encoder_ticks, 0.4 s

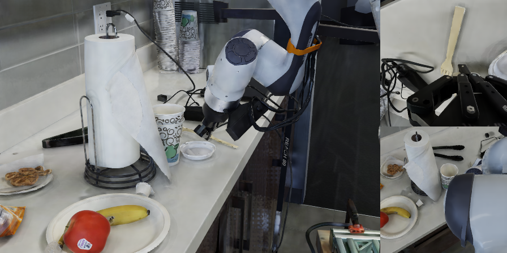R joints -42 24 -18 -119 -115 181 91, 377 -508 21, 23 -56 -80, 57 74 -35, 3. Camera 307 683 502, 9 -93 -36, -100 -10 0
1573,2316,1845,691,740,4107,3079,3

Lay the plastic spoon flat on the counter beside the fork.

1570,2314,1848,690,732,4107,3086,18
